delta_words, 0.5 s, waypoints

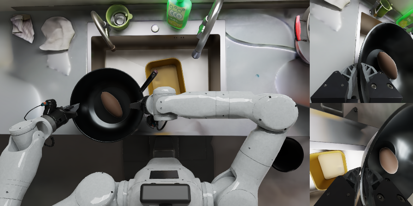R -92 957 2, -39 92 -1, -92 -39 -4, 6. L -371 961 -5, 33 84 42, 92 -38 4, 6. Camera 1243, -4 100 1, 100 4 0

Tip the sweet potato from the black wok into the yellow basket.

R right 80 up 1 away 1 tipaway 1 cw 2 close 6 L right 79 away 11 cw 3 close 6
